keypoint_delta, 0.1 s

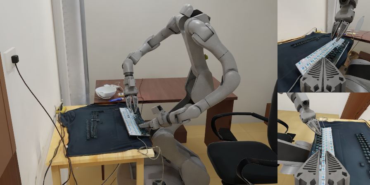R -39 785 1790, 12 82 -56, -98 -1 -22, 23. L 15 831 1658, -69 47 55, 63 0 78, 0. Camera 874, 0 34 94, 100 0 0

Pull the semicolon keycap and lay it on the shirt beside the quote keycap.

R502502501496500499505500501 L500500500
